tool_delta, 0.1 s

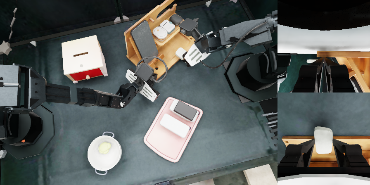R 173 614 357, -28 92 26, -71 -2 -70, 38. L 39 642 287, 65 42 64, -71 1 71, 0. Camera 665, -4 95 32, 100 5 0

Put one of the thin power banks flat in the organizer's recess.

R484477511501500501490 L524507503499506501500
